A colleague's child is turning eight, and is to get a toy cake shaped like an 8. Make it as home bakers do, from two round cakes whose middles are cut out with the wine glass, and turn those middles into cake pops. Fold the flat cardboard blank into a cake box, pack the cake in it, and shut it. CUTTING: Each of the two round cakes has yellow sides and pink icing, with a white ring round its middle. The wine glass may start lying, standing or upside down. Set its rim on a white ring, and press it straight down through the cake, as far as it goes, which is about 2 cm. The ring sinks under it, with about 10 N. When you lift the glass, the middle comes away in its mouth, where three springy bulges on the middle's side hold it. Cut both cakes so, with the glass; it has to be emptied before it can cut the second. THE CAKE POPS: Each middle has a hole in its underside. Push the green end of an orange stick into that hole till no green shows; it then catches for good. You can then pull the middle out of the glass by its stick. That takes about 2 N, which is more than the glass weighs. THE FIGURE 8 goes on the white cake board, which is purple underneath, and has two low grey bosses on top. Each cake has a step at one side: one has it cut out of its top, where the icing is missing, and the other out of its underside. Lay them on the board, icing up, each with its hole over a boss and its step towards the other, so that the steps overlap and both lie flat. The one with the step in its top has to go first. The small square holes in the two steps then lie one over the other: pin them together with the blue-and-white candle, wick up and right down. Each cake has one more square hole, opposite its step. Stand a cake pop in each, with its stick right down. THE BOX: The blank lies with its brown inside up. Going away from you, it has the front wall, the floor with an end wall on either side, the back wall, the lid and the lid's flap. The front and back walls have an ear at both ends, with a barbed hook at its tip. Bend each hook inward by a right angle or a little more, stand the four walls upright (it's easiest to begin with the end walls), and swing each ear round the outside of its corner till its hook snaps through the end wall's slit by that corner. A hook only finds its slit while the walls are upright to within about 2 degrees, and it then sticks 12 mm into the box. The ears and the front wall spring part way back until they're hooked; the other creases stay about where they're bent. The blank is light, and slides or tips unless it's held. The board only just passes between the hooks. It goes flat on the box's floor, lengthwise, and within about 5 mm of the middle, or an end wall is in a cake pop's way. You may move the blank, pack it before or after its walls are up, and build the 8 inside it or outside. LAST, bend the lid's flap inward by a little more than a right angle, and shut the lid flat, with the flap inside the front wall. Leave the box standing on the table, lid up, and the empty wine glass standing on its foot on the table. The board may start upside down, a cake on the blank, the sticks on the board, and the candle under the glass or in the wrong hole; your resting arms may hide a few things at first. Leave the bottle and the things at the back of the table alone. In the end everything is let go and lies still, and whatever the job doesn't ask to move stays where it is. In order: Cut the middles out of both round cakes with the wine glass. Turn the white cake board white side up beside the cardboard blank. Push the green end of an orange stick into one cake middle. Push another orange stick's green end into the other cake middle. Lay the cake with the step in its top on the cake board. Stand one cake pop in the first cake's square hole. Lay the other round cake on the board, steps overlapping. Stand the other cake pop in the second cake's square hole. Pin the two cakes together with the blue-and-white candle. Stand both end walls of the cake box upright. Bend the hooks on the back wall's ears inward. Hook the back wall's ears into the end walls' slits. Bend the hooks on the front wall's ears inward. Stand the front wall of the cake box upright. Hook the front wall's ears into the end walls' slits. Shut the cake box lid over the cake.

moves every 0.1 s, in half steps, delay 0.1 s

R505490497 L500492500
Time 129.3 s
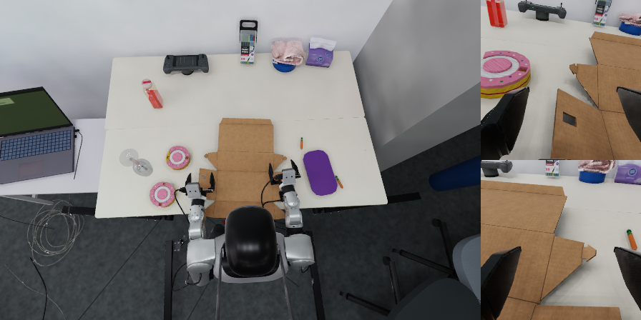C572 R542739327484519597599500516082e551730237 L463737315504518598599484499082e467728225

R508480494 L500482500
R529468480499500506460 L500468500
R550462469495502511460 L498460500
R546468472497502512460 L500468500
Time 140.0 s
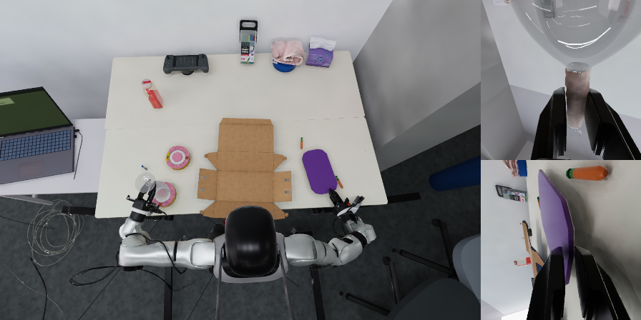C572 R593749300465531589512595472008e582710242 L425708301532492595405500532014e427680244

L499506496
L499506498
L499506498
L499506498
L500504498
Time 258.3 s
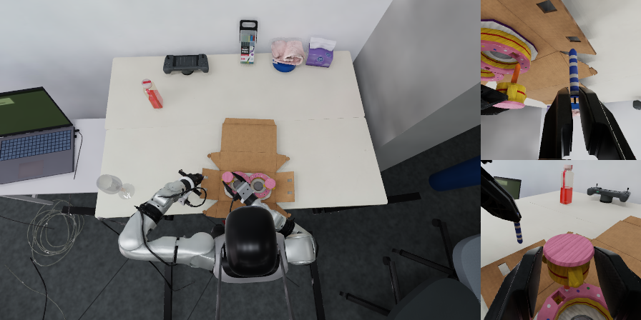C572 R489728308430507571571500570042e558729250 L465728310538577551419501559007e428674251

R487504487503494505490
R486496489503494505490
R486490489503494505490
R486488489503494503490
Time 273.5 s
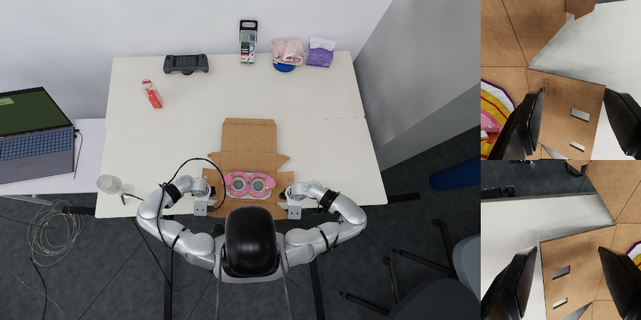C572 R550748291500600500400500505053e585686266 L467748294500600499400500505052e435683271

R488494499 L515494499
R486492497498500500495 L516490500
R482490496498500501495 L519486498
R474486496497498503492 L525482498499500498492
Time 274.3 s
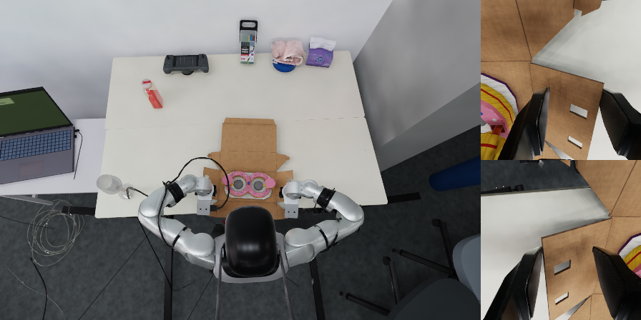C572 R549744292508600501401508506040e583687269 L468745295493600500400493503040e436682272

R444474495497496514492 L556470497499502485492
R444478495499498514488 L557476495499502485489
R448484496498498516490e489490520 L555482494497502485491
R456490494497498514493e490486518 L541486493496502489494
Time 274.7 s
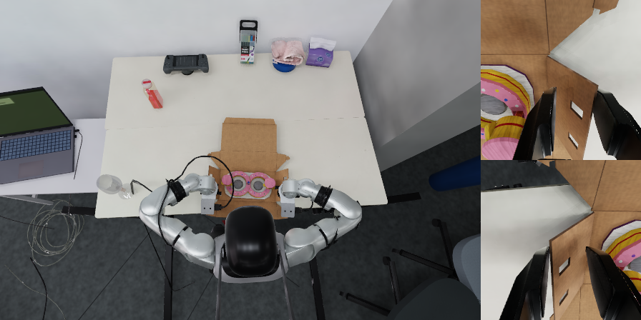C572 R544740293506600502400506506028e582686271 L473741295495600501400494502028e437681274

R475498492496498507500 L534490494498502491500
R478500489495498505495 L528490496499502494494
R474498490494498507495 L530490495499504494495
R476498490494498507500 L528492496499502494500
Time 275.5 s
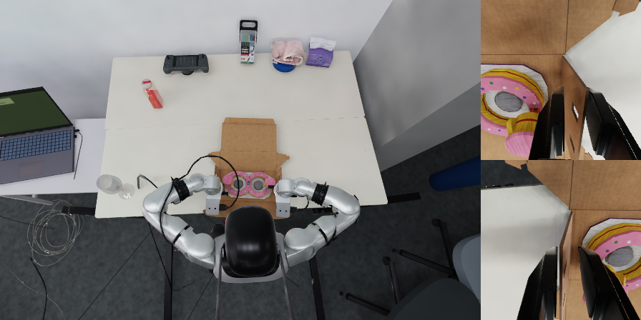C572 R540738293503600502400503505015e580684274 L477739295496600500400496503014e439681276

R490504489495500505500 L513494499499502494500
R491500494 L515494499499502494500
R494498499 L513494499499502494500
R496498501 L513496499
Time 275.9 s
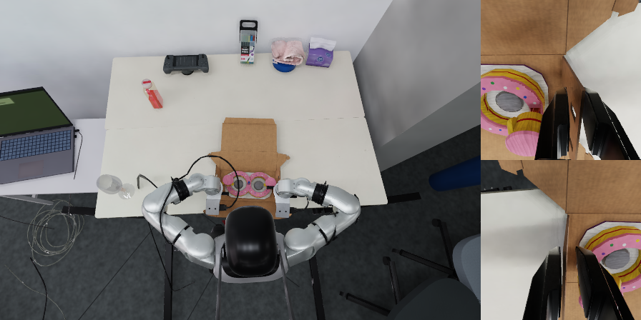C572 R539739292502600500400502505011e580683275 L478739294497600500400497503010e439681276

R498498501501498502489 L508496500501502496490
R500500502502500500489 L504496501500502498490
L500498500
R505500503
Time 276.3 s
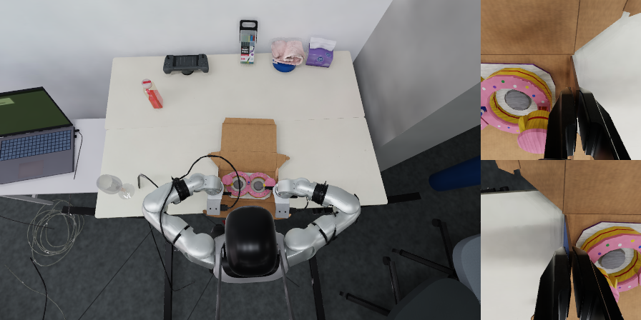C572 R538739291500600499400500504002e580683275 L479739294500600500400500504003e439681276

R505500503
R505500503
R503500503
R503500503
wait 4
R500500500500498500498 L497500497500498500498
R498500500 L496500493
R493500496500494500498 L492500484500492500498
R489500495500492500498 L489502479500492500498
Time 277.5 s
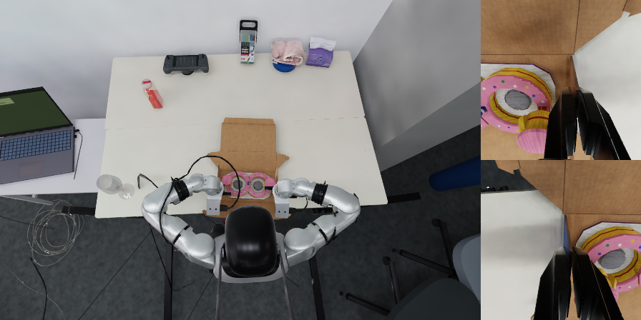C572 R537739291500600500400500503002e580683275 L479738294499600500400499503003e438681275

R491500496500494500498 L490502479500492500498
R495500497500494500498e494488507 L492502484500494500498
R495500497e494486507 L492502484500494500498
R493500494498494500498 L490504483498494500498
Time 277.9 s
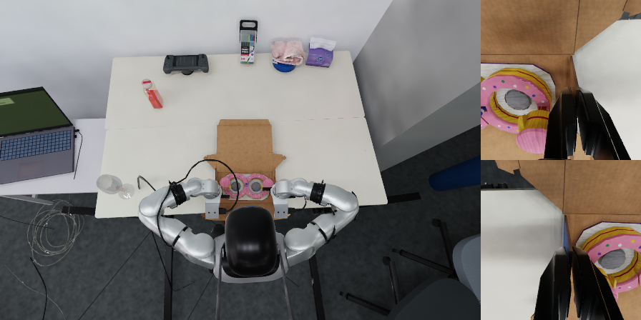C572 R536738291500600500400500499002e579683276 L477738291499600501400499499003e437680273

R494504492 L492506484
R495502495498496500498 L493504486500496500498
R495500495 L493504486500496500498
R497500495 L494504488
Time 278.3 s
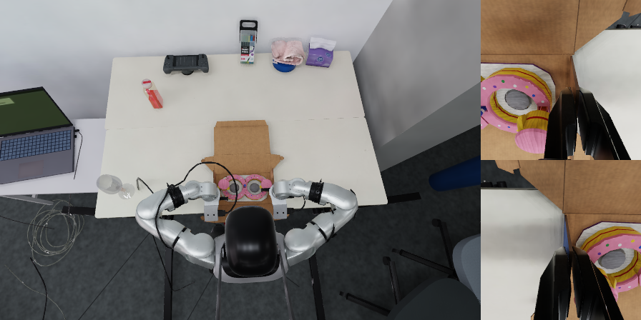C572 R535739291500600500400500496002e578682277 L476738289500600500400500496003e435680271

L497504493
L499504498
L499504498
L499504498
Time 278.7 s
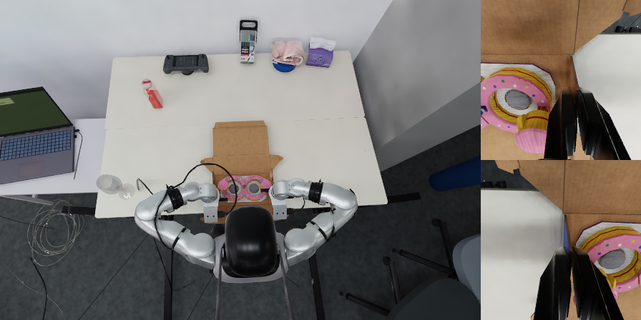C572 R534739290500600500400500495002e578682278 L476738288500600500400500495003e435680270

L499504498
L499504498
L497502497
hold
hold
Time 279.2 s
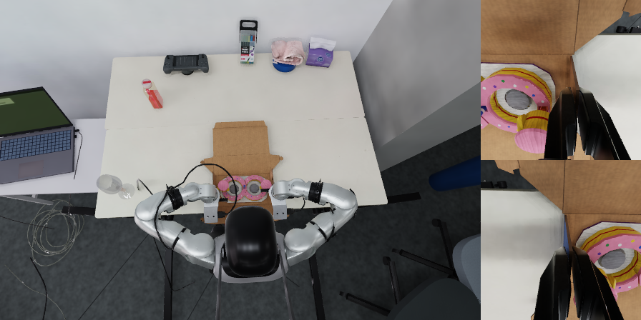C572 R535739290501600500400501495002e578682278 L476738288500600500400500495003e435680270

hold
hold
R500500500500500500518 L500502500500500502518
R500500500500500500518 L500502500500500502518
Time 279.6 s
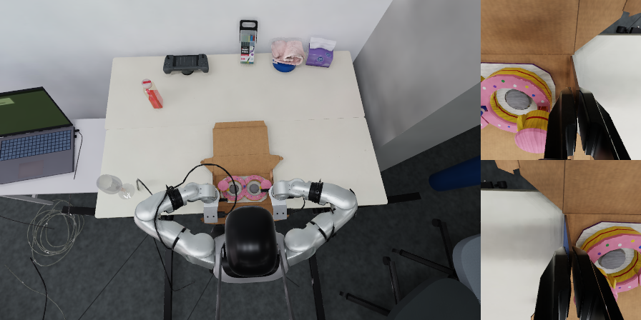C572 R535739290501600500400501496004e578682278 L476738288500600500400500495004e434680270

R499488498500496500514 L500488500500498500514
R499476498 L500476502
R499456498 L501456502
R497446495 L504444501
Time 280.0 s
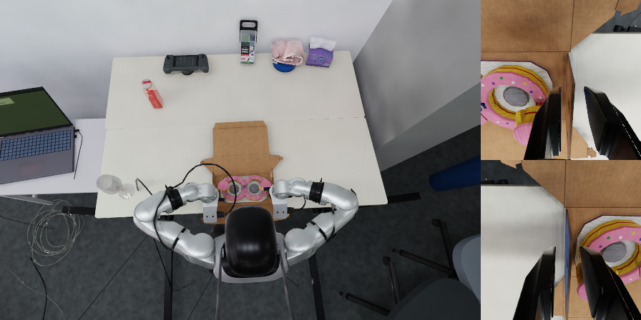C572 R535736291501600502400501497019e578680277 L475736288499600501400499495020e434679269

R496460493498542501500e502466492 L504458499499456498500
R496482491495586503500e499476496 L505480497499412498500
R500500490493620503500 L505494497499378498500
R500508490493628503500 L502496500500370498500
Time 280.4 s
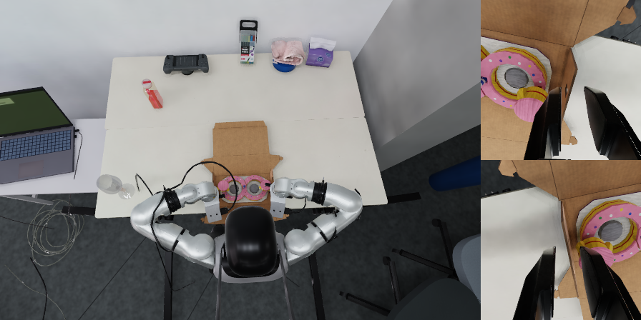C572 R535729291501600502403500526019e578675276 L475730288500600501406500466020e434676268

R502494499494600507521 L499488506497398493520
R503484503493570513521 L496480509497426487520
R507484516492550517512 L493482521496448481512
R503496521491542521500 L492492527494454480500
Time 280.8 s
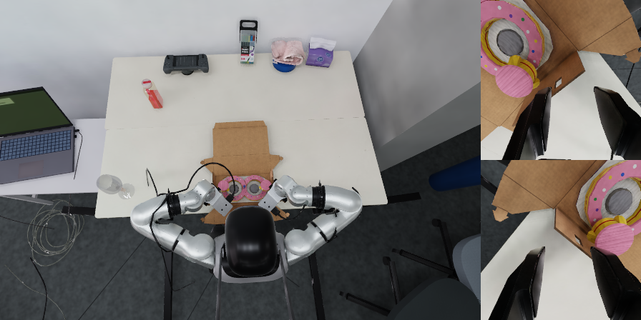C572 R535728291495600498435498576039e578675276 L475728289505600499441502419040e433675267

R506502528491542521500 L488500532494456480500
R508504529491540521500 L488502532494456480500
R505504530491540521500 L488504532494456480500
R505506530491540521500 L490504533492456480500
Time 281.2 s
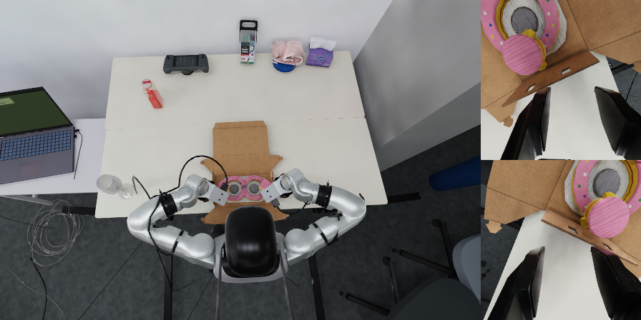C572 R537729295485599496455497589039e581676273 L473729293515599497461503408040e432676264

R503506531491540521500 L488504534492456480500
R505506530491540521500 L487504536492454480500
R505504532491540521500 L485504536492454480500
R507504532489542520500 L487504536492456480500
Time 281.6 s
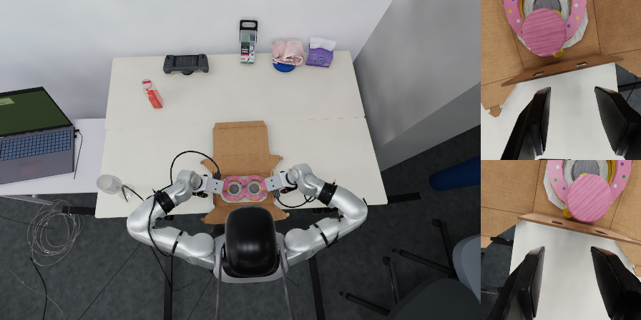C572 R539731300472596495481499598039e582678271 L470731298528596497489500401040e431677263

R505504532489540522500 L488504534492456480500
R505506532489540522500 L488504534492456480500
R503504531489540522500 L488502534491456477500
R502502533489540522500 L487502536491456477500
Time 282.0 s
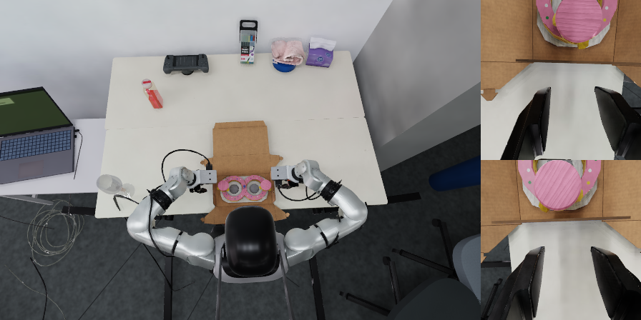C572 R541732305462593496503505600039e582679271 L468733302537593500511495401040e431678263

R505502532487540522500 L489502537490456479500
R505504532487540522500 L489502537490458479500
R505502532487540522500 L487502536489456479500
R504502534487540522500 L485500536489456477500
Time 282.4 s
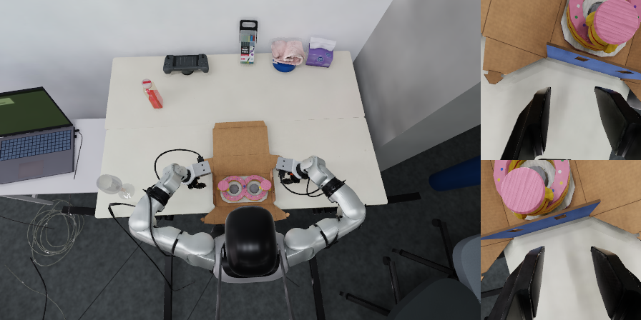C572 R542734309452588499526515595039e582681271 L466734307547588503534486407040e431681264

R506502534487540522500 L487500536487456476500
R506502534484540523500 L487500536487458476500
R506502534484540523500 L487500536487458476500
R506500534484540523500 L485500536487458478500
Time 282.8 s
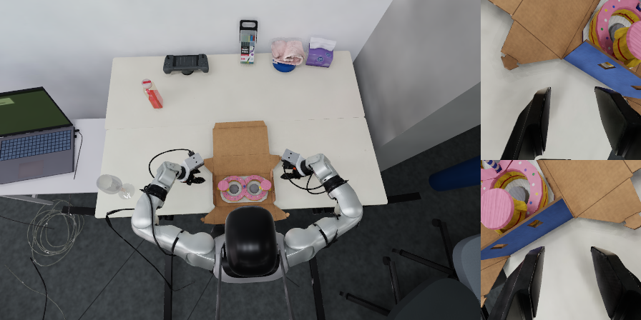C572 R544736314443582504545528585039e581684273 L464736311556582509552473419040e432683266

R506502534484540523500 L485500536487458478500
R508502535484540523500 L485500536485458476500
R508502535484540523500 L484500535485458476500
R508500535482540523500 L485500536485458476500
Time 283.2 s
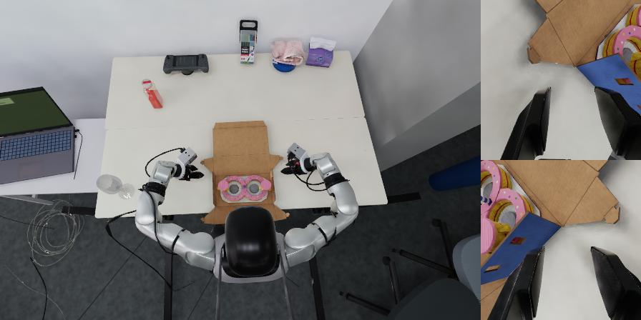C572 R545737320435575510559542569039e580687275 L461738316563576515565459436040e433686268

R509500533482536523500 L486498534485460476500
R508500529485532519500 L487498528487466478500
R506496526490526516500 L488498524490472483500
R502494517495516511500 L492496517494482488500
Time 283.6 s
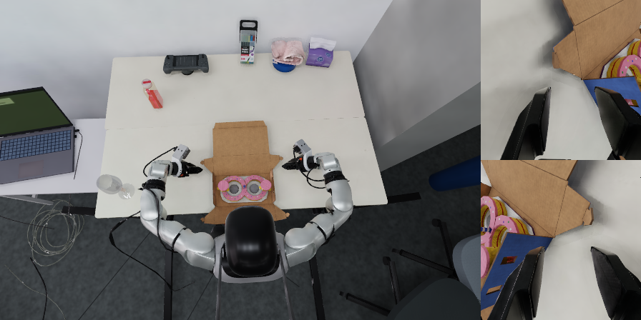C572 R547739324430570516567555550039e577690277 L459739321567571522571446455040e435689271

R500494516495514511500 L494494515494484488500
R500494518495514513500 L494494517495482486500
R499496520492518515500 L493496519493478486500
R502496519493518513500 L493492521493478486500
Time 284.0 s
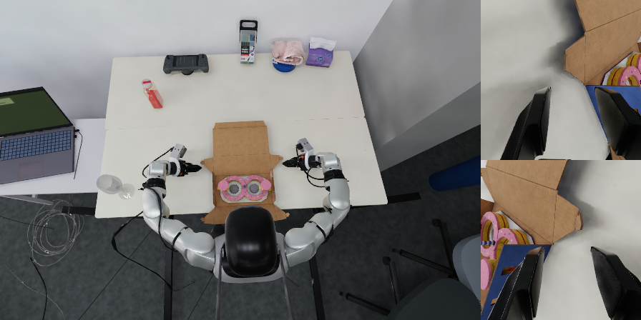C572 R548739326428567519568561541039e576691279 L458740323569568525572440465040e437690273

R501494513496512509500 L496492516496486491500
R498492510501506506500 L498490510499492494500
R497492505 L499490506
R495492505 L501490506
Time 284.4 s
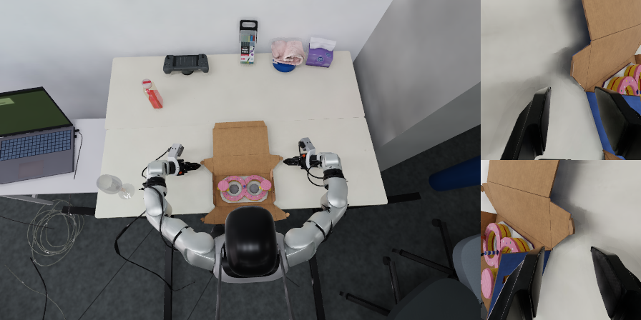C572 R549739328427565522568565534039e574692280 L457740324569566528572437471040e438691274

R497494503 L501492506
R497496503 L501492506
R497496503 L503492505
R498496501 L503494503
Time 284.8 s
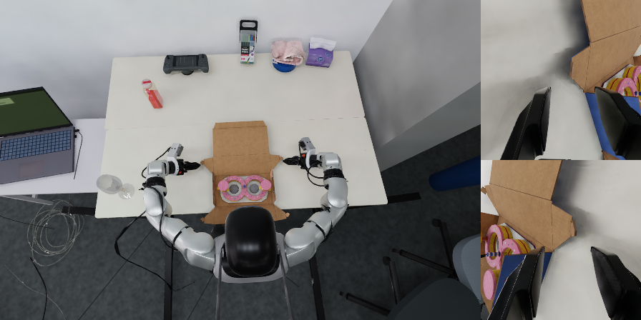C572 R548739328427564523568565534039e575692280 L457740325570566529572436472040e438691274

R500498502 L501496502
hold
hold
hold
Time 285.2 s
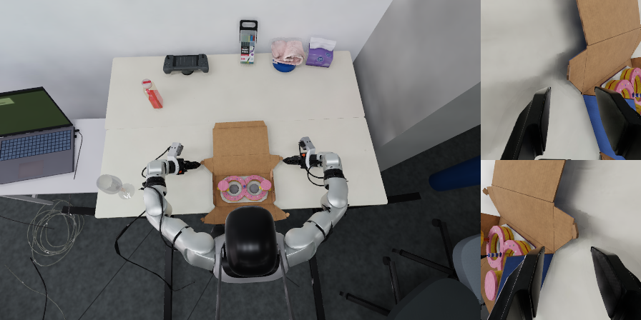C572 R548738329426563523567565535039e574692280 L457739325570565530571436472040e439691275

hold
R484516507 L515516506
R471530512496498499500 L532528514498502501500
R465534517 L539534517
R474532516 L533532516
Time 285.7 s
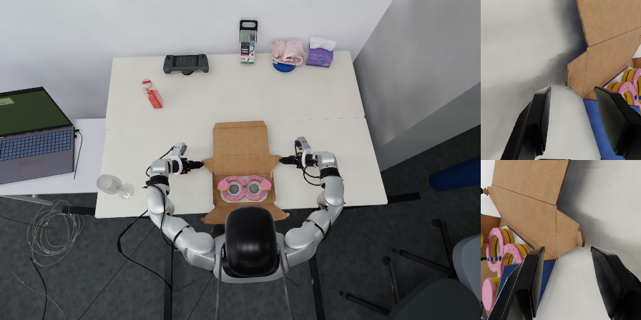C572 R544741330425563522566567535039e572693282 L461742326571565528571435471040e440693276

R483524512 L522524513500498500500
R488520509 L518520510
R494510507499500496491 L507512506498498500490
R499504504499500496491 L502506500500498502490
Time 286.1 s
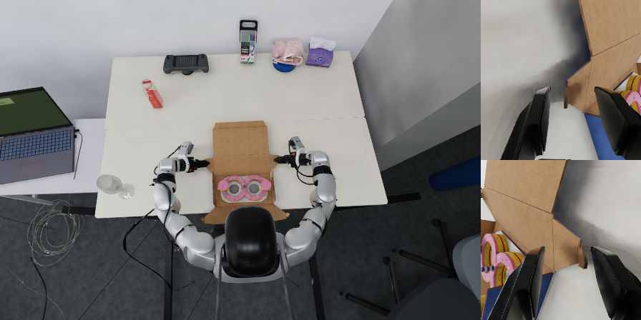C572 R540745331425563521566567534038e568696284 L466746328571565528571435472038e444695279

R498498500500500498483 L502500499500500502483
R497496497500500500487 L507496497500502500488
R493490494500500500485 L514494495500500498487
R485486494500500502492 L515488495500500498492
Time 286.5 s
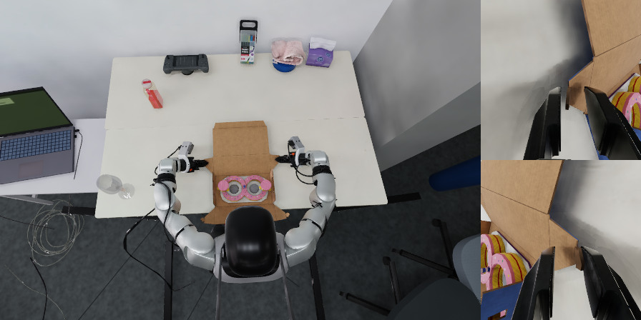C572 R540746332427565522568565534017e568696284 L466746328570566529572436473017e443695278

R483484492500500502491 L518486494500500498491
R477484493499498504495 L522484495499502496495
R477484493499498506490 L524486495499504494490
R479488495499496506493 L524490495499504496492
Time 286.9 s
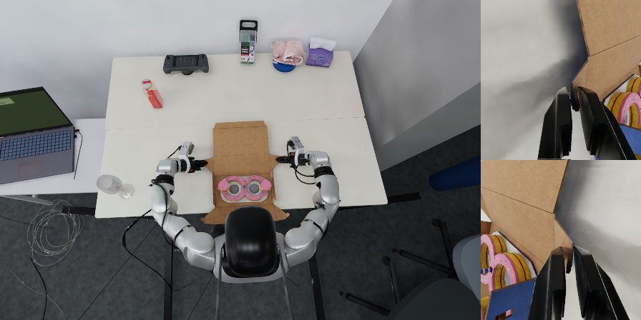C572 R538744331427565522568565534004e570695283 L467744328569566529572436473006e441694277

R488494497 L515496495500502498495
R494498499 L511500496
R495496503506498501500 L509500504504502499500
R494494509510498500500 L506500510510502500500
